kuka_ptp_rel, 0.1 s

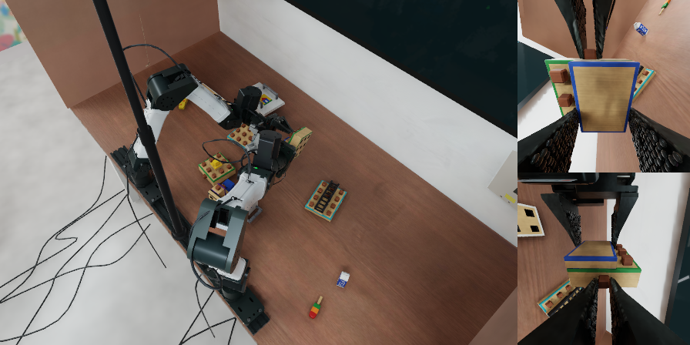R joints 30 76 44 3 11 -75, 369 -75 205, 84 26 -47, 49 -1 87, 13. L joints -15 118 60 41 61 76, 416 -17 161, 22 -97 -13, -49 0 -87, 63. Camera -168 -549 1070, 38 44 -81, 76 -65 0

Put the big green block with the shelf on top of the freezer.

R: PTP_REL {A1 -0.03, A2 0.01, A3 0.05, A4 -0.09, A5 -0.08, A6 0.04}
R: GRIP(0.0)
L: GRIP(22.2)
